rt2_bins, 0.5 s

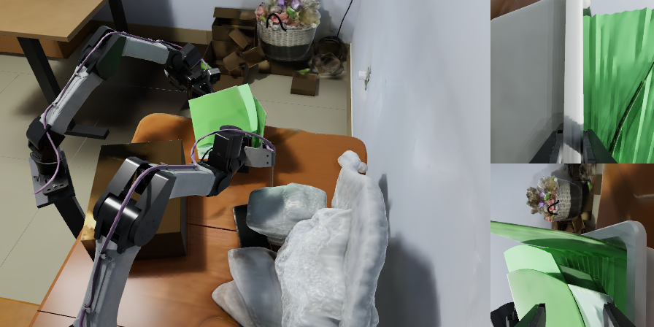R 520 46 140, 69 63 -36, -15 -36 -92, 29. L 539 334 88, 40 -89 -23, 6 -22 97, 10. Camera 166 -622 877, 31 60 -74, 89 -46 0

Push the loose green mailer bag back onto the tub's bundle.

0 126 130 116 141 131 126 174 127 127 128 126 129 128 255
